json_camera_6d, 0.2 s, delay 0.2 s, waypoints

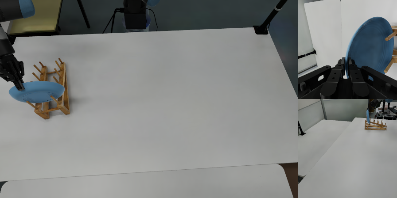R -467 -52 680, 26 89 37, -5 -37 93, 5. Camera 864, 1 -42 -91
{"arm": {"position": [-0.467, -0.052, 0.680], "rotation": [-0.963, 0.264, 0.053, -0.051, -0.374, 0.926], "gripper": 0.005}}

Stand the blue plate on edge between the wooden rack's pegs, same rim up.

{"arm": {"position": [-0.468, -0.049, 0.685], "rotation": [-0.963, 0.265, 0.051, -0.051, -0.364, 0.930], "gripper": 0.000}}
